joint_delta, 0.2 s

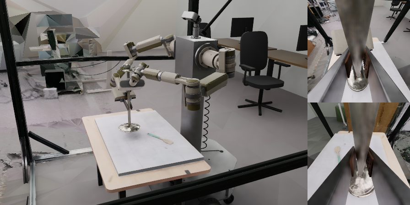R joints -25 55 -83 135 43 -82, 451 -23 206, -8 86 -50, 100 9 1, 18. L joints 5 60 -96 -127 39 51, 450 -37 321, -8 -86 -50, -100 9 -1, 18. Camera 901 1677 880, -32 -88 -34, -94 34 0

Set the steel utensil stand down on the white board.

R500500501500500500498 L500500499500499500521
